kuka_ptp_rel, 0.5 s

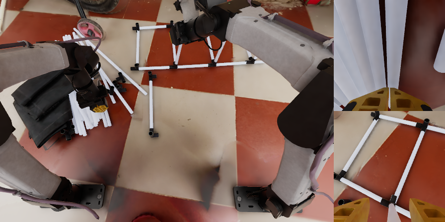R joints 26 125 112 -31 -6 2, 531 -38 175, 60 40 -69, 47 -87 -10, 39. L joints -6 114 78 -67 7 -29, 302 263 30, -24 -8 -97, 41 -91 -2, 0. Camera 71 -4 558, 39 2 -92, 1 -100 -2

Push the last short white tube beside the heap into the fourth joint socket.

R: PTP_REL {A1 -0.72, A2 -14.07, A3 -13.86, A4 -0.21, A5 -0.51, A6 -0.46}
R: GRIP(40.6)
L: PTP_REL {A1 0.09, A2 0.81, A3 0.15, A4 -0.10, A5 -0.02, A6 0.18}
